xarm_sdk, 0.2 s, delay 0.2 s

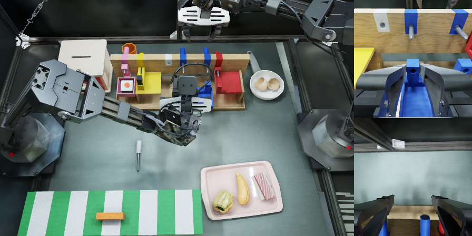R 323 -63 124, 18 5 -98, -1 -100 -5, 60. L 168 -10 77, 95 -1 -33, -1 -100 0, 18. Camera -289 26 770, 44 -1 -90, -2 -100 1
right.set_servo_cartesian([322.8, -62.7, 123.8, -177.2, -10.1, -1.1])
right.set_gripper_position(805)
left.set_servo_cartesian([168.4, -9.6, 76.9, 179.2, -71.0, 0.0])
left.set_gripper_position(240)

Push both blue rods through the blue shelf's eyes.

right.set_servo_cartesian([310.6, -43.6, 106.4, -179.1, -19.2, 0.2])
right.set_gripper_position(818)
left.set_servo_cartesian([113.7, 3.0, 131.2, 179.7, -71.0, -0.1])
left.set_gripper_position(3)
